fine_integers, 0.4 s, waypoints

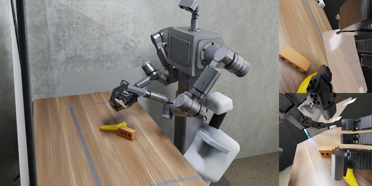R 434 -34 169, 25 97 -2, -52 15 84, 24, tips -60 -74 131, -63 -102 126, -39 -120 126, -6 -90 64. L 466 47 186, 44 -1 -90, 89 11 43, 37, tips -56 84 127, -65 135 125, -34 143 124, -11 105 32. Camera 946 1677 875, -32 -88 -34, -94 34 0
43353,-3436,16891,-3084,18831,17211,2369,-6013,-7386,13064,-6296,-10215,12641,-3927,-11984,12618,-566,-9013,6393,46565,4735,18568,18506,20598,4154,3705,-5569,8415,12655,-6454,13534,12450,-3447,14251,12359,-1108,10480,3240

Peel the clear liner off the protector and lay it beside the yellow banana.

43556,-2854,17167,-3110,18794,17199,2642,-6013,-7386,13064,-6296,-10215,12641,-3927,-11984,12618,-565,-9015,6399,46583,4749,18544,18509,20596,4144,3511,-5595,8369,12704,-6431,13480,12428,-3442,14238,12355,-1111,10480,3229
